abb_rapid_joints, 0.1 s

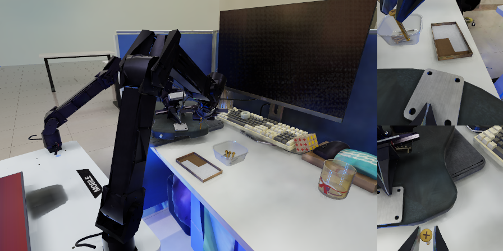R joints 19 108 77 -11 -28 -21, 458 -68 135, 46 65 -61, 80 -60 -5, 11. L joints -13 146 125 -69 63 91, 443 47 84, -21 -87 -44, -97 23 1, 0. Camera -101 -636 444, 60 69 -40, 75 -66 0
T_ROB_R: MoveAbsJ [19.2,107.6,76.9,-11.0,-28.2,-21.4], vmax, fine, tool0;
T_ROB_R: g_MoveTo 11.0;
T_ROB_L: MoveAbsJ [-13.4,146.0,124.6,-68.9,63.2,91.4], vmax, fine, tool0;
T_ROB_L: g_MoveTo 0.0;

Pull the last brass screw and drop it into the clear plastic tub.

T_ROB_R: MoveAbsJ [16.3,107.8,78.7,-17.8,-24.8,-22.6], vmax, fine, tool0;
T_ROB_R: g_MoveTo 0.0;
T_ROB_L: MoveAbsJ [-13.4,147.0,124.3,-69.1,56.5,91.5], vmax, fine, tool0;
